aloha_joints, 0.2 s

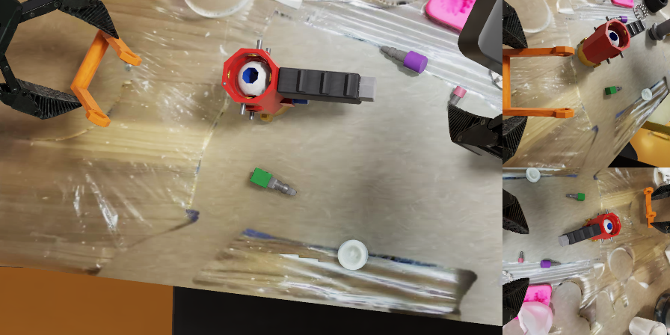R joints -34 -89 72 -134 -46 24 12, 283 -211 174, 24 52 -82, 91 -42 0, 55. L joints -86 44 -145 -77 21 -35 -23, 320 168 73, -20 -58 -79, -82 53 -19, 78. Camera 146 -210 901, 8 25 -96, 2 -97 -25
[-1.500, 0.767, -2.526, -1.346, 0.374, -0.608, -0.399, 0.82, -0.585, -1.555, 1.249, -2.333, -0.800, 0.420, 0.205, 0.58]

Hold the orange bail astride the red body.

[-1.472, 0.786, -2.519, -1.402, 0.493, -0.523, -0.389, 0.39, -0.585, -1.555, 1.249, -2.333, -0.800, 0.420, 0.205, 0.58]
